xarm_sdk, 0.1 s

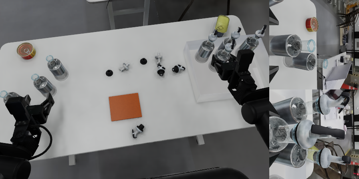R 567 -400 81, 91 -3 -42, -3 -100 0, 58. L 493 362 104, 90 -2 -43, -2 -100 0, 75. Camera 161 39 879, 37 -6 -93, -15 -99 0
right.set_servo_cartesian([567.3, -399.6, 80.7, -180.0, -65.3, -1.6])
right.set_gripper_position(463)
left.set_servo_cartesian([493.4, 362.0, 104.0, -179.7, -64.6, -1.6])
left.set_gripper_position(596)

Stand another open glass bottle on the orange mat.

right.set_servo_cartesian([567.3, -399.4, 80.7, -180.0, -65.3, -1.6])
right.set_gripper_position(182)
left.set_servo_cartesian([493.8, 361.6, 103.9, -179.9, -64.6, -1.5])
left.set_gripper_position(602)
